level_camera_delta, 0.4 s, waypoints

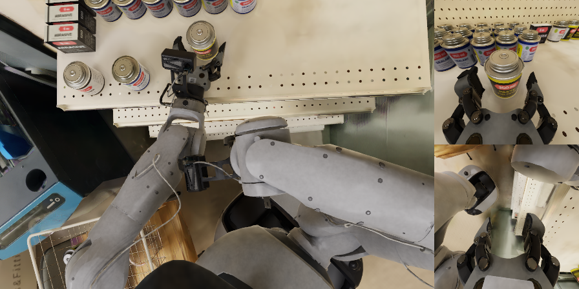R -34 648 5, -21 98 0, -17 -3 99, 67. L -120 669 280, 17 7 98, 99 0 -17, 93. Camera 715, -13 99 5, 99 13 0

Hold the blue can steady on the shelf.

R500500500500500500501 L477488422501498500501
